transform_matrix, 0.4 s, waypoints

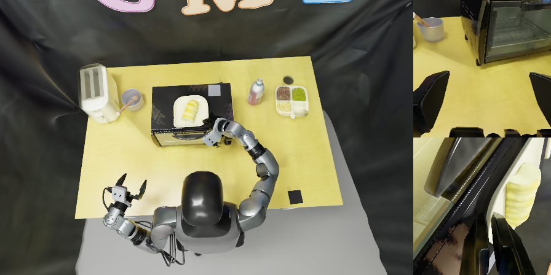R 379 3 220, 47 62 -64, 34 54 77, 4. L 155 285 183, 91 -33 -25, -33 -94 5, 82. Camera -22 -5 1149, 34 0 -94, -2 -100 -1
right matrix: -0.818 0.337 0.465 0.379 0.573 0.540 0.616 0.003 -0.044 0.771 -0.635 0.220; gripper: 0.004
left matrix: 0.252 -0.329 0.910 0.155 -0.037 -0.943 -0.331 0.285 0.967 0.050 -0.250 0.183; gripper: 0.082

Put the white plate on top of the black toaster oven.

right matrix: -0.803 0.345 0.485 0.386 0.593 0.540 0.597 -0.006 -0.056 0.767 -0.639 0.217; gripper: 0.000
left matrix: 0.252 -0.329 0.910 0.155 -0.038 -0.943 -0.331 0.285 0.967 0.049 -0.250 0.183
